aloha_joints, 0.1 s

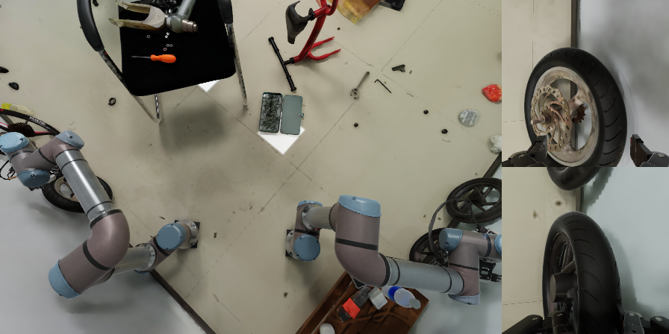R joints -6 -82 97 -122 -99 120, 29 -921 272, -20 -26 -95, -57 -76 32, 45. L joints 134 -86 90 -89 -67 -10, 194 823 325, -32 24 -91, -73 55 41, 88. Camera 109 -94 1334, 21 6 -98, 8 -100 -4
[2.337, -1.508, 1.577, -1.562, -1.161, -0.166, 1.00, -0.101, -1.426, 1.693, -2.131, -1.734, 2.100, 0.52]

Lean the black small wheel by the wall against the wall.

[2.337, -1.508, 1.577, -1.562, -1.161, -0.166, 1.00, -0.107, -1.414, 1.685, -2.125, -1.726, 2.095, 0.19]
